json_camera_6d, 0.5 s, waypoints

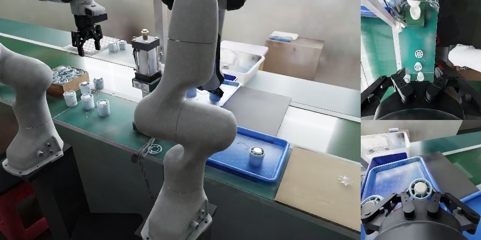R 156 -122 1301, 53 32 78, 66 42 -62, 52. L -376 -285 1213, -1 84 54, -49 47 -74, 85. Camera 744, -1 -82 -57
{"right": {"position": [0.156, -0.122, 1.301], "rotation": [0.530, -0.848, -0.017, 0.659, 0.425, -0.620], "gripper": 0.052}, "left": {"position": [-0.376, -0.285, 1.213], "rotation": [0.873, 0.269, -0.407, -0.488, 0.466, -0.738], "gripper": 0.085}}

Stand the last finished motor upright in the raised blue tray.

{"right": {"position": [0.150, -0.131, 1.290], "rotation": [0.530, -0.848, -0.019, 0.659, 0.426, -0.620], "gripper": 0.074}, "left": {"position": [-0.376, -0.285, 1.213], "rotation": [0.873, 0.269, -0.407, -0.488, 0.466, -0.738], "gripper": 0.085}}
